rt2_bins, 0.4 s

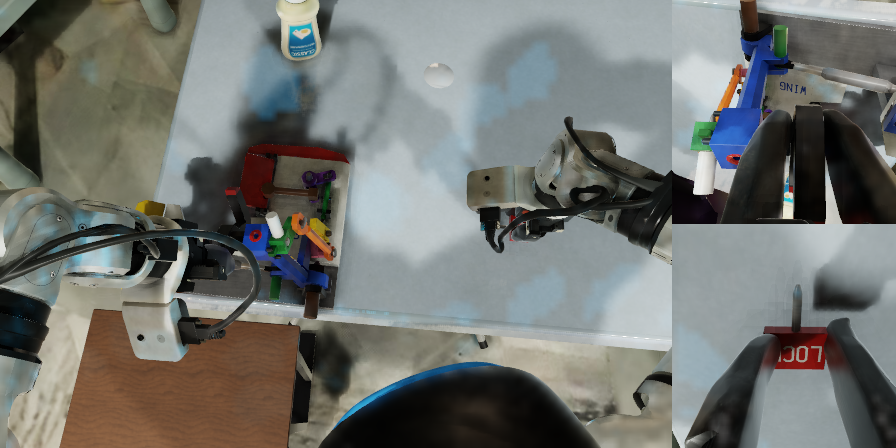R 254 -267 38, -2 2 -100, 91 -42 -3, 33. L 290 98 159, 9 -36 -93, 40 87 -29, 12. Camera 111 33 661, 33 -11 -94, -32 -95 0

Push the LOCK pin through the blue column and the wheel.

0 128 128 128 128 128 128 255 126 127 123 103 83 144 255
